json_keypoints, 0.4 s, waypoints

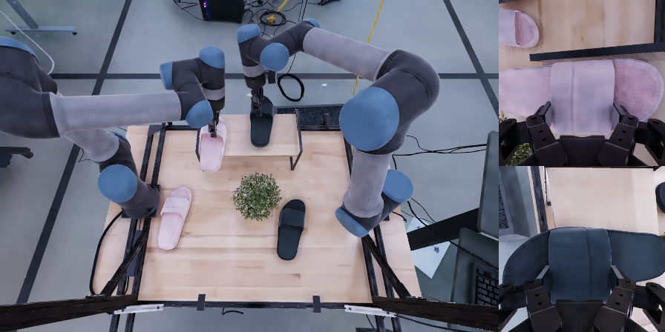R 337 -18 208, -28 -15 -95, -96 12 27, 64. L 238 154 209, -26 8 -96, 96 -4 -27, 66. Camera -299 4 1038, 42 2 -91, 1 -100 -1
{"right": {"points": [371.1, 0.3, 321.9, 377.1, -23.2, 197.0, 296.8, -12.7, 219.5]}, "left": {"points": [269.9, 144.0, 324.2, 279.6, 152.5, 197.4, 196.8, 155.8, 220.4]}}

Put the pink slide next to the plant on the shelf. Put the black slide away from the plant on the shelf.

{"right": {"points": [371.3, 1.8, 314.6, 383.9, -23.5, 188.1, 290.2, -11.2, 214.3]}, "left": {"points": [271.0, 143.8, 319.3, 286.2, 151.9, 190.9, 192.0, 155.9, 217.3]}}
